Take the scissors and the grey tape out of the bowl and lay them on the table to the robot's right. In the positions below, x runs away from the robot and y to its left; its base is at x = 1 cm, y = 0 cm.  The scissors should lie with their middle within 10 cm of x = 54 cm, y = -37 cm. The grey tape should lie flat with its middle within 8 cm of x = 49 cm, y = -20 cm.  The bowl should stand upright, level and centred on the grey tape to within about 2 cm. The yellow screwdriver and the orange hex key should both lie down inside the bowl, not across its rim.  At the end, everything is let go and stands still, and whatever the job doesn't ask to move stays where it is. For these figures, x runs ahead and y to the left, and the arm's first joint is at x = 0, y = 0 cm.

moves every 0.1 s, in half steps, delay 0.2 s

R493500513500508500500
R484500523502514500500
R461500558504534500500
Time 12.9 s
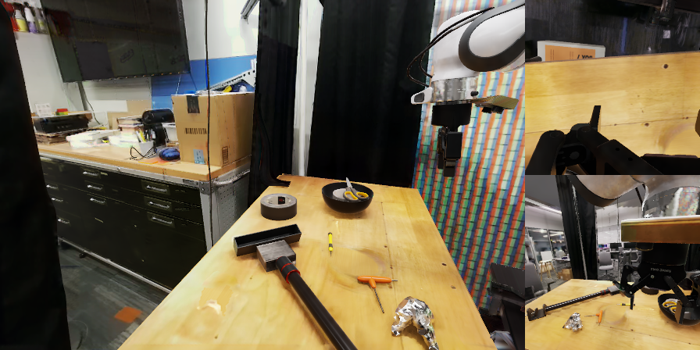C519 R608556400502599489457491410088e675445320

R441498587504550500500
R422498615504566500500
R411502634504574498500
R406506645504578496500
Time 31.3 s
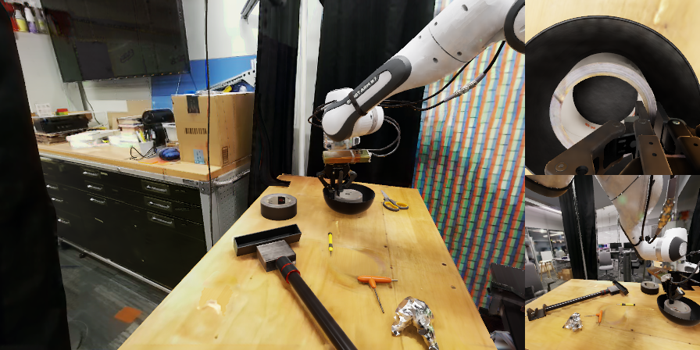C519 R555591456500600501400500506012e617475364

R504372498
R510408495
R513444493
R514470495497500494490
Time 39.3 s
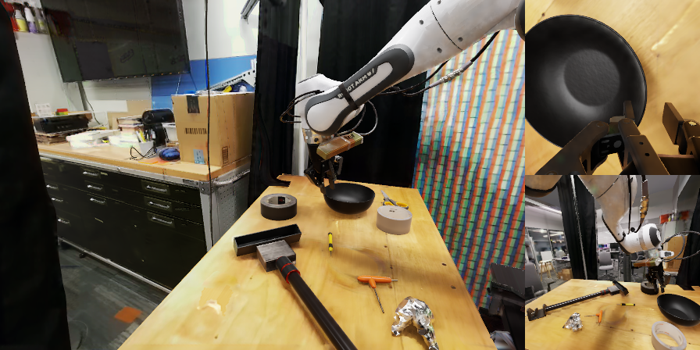C519 R547581446521597509412523458034e612475358

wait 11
R504516500
R508532499
R512548501
R512562505
R507558509
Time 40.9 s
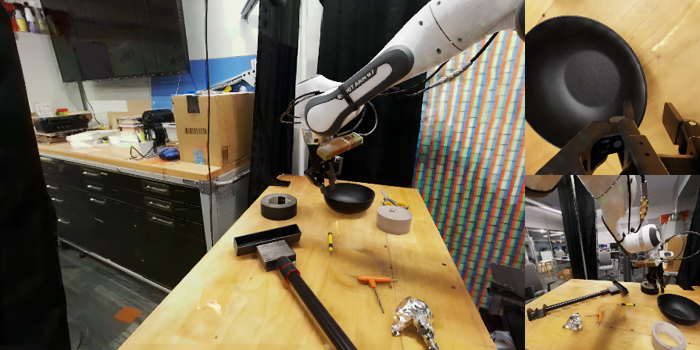C519 R549584445522597509413524458034e611475358

R503548510
R499532510503500506500
R497518508503502506500
R495510508503502506466
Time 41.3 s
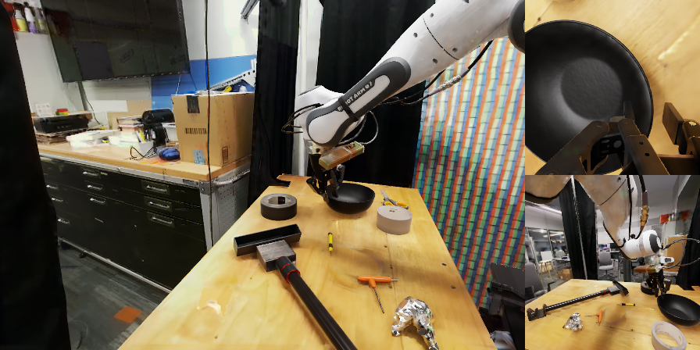C519 R550589445523597509413525457034e610477359

R495508506503502506466
R495510506503502506469
R495510506503502506480
R496510504501502506490
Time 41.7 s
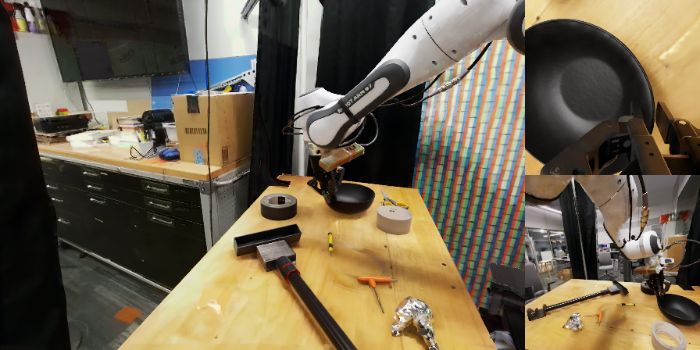C519 R550589446523597509413524458011e610477359

R498508502500502504493
R498506500498500504494
R500506498498500502494
R500506496
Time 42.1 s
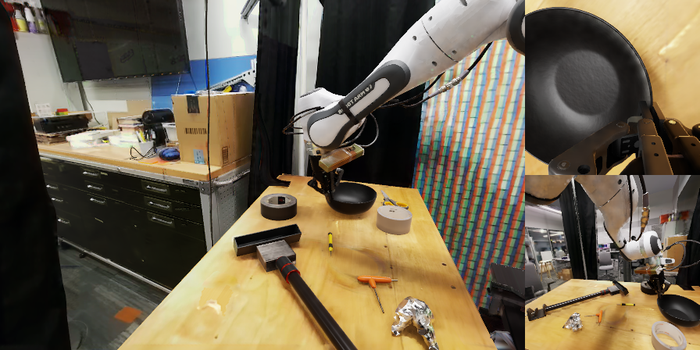C519 R550590447521597510412523458006e610477359

R500506496
R500506496
R500506496
R500490496
R500476496
R500434496
R500394496
R499380494
R503382492
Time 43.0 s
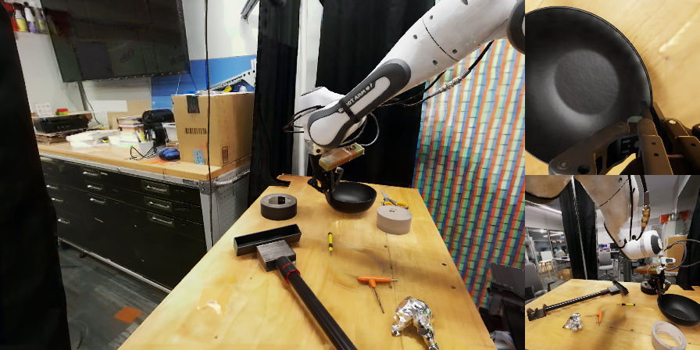C519 R549587447520597511412522459006e611476358

R505416492
R507448491497496494494
R507474493497496494494
R507484493497496492494
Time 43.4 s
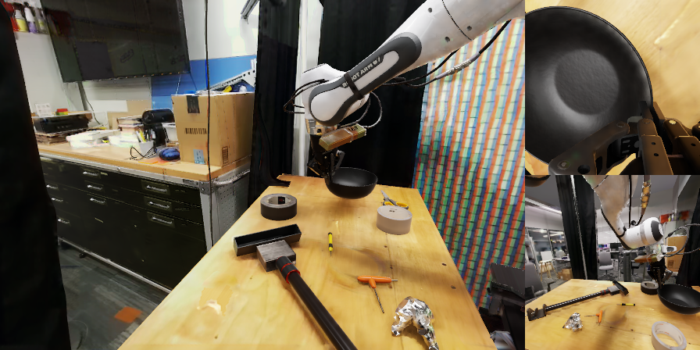C519 R549574447518598510411520460006e615471357

R507486493497496492494
R508486495497496492494
R504484498499496494494
R500484500
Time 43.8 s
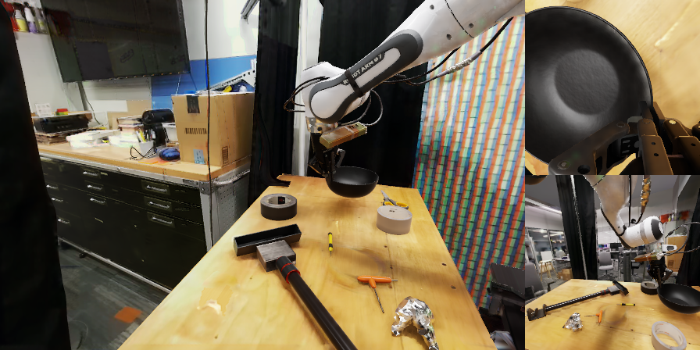C519 R550574446519598509411521460006e615471356

R498488502
R500492502
R502498504
R502500504
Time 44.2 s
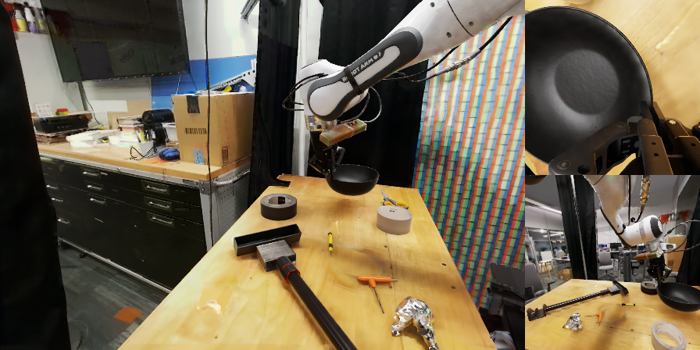C519 R549572446521597509412523458006e615471356

hold
hold
hold
hold
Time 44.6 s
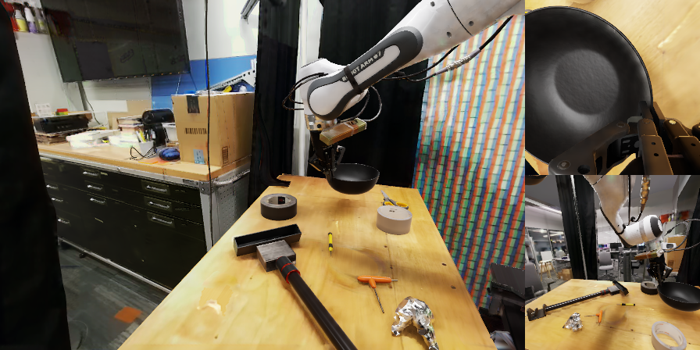C519 R550571446521597510412523459006e615471356

R511502487
R522502474
R551502439
R578500407
R600498377
R616494356501502506494
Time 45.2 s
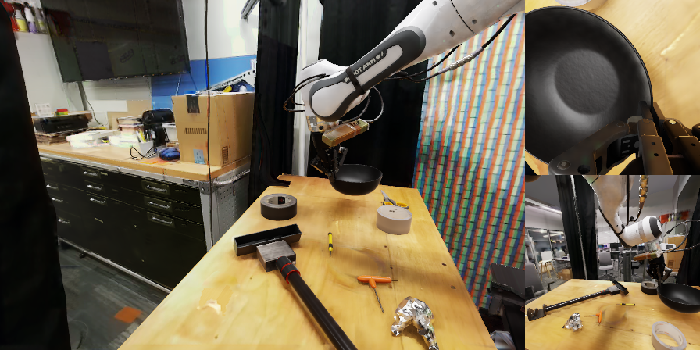C519 R555572441523597509413525457006e619466352

R614496354501502508494
R608500358501502510494
R579518391501502510494
R554534423503502510494
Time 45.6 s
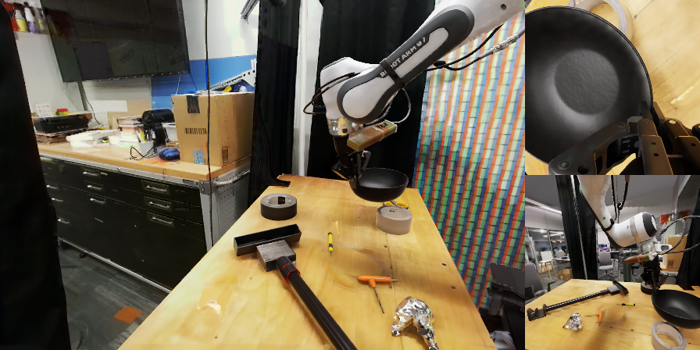C519 R568572426525597509414526457006e628457345

R528536455503502510494
R512534475503504508494
R503522486503504506494
R497510492504504506494
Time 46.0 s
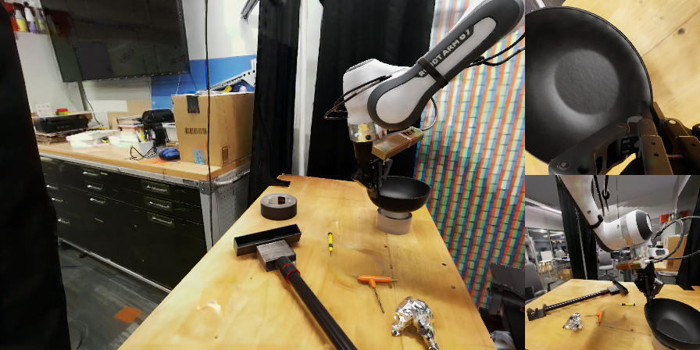C519 R575577417523597508413524456006e635452341

R496506494504504506494
R496504494504504506494
R496504494504504506494
R496504494504504506494
R497504494503502506494
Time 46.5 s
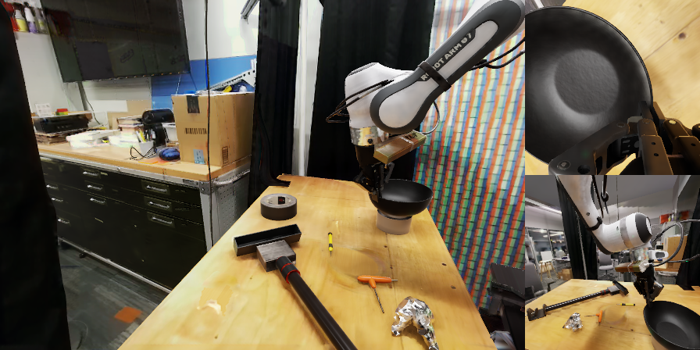C519 R575577417522597509413524457006e635452341

R499500494
R502498496
R502498496
R502498496
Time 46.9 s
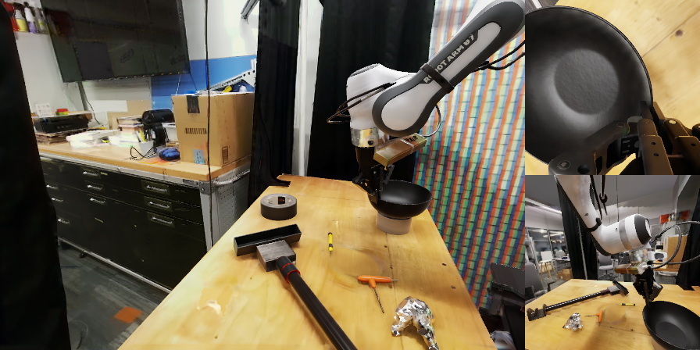C519 R575578417521597510412523458006e636452341

hold
hold
hold
hold
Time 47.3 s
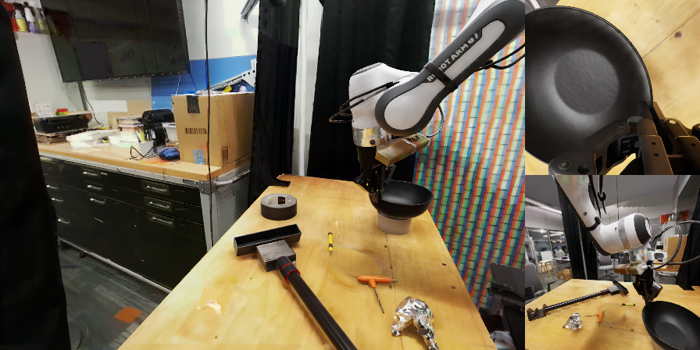C519 R575578416520597510412522458006e637451340

hold
R498500502500500500526
R498500502500500500526
R498500502500500500525
R498500502500500500515
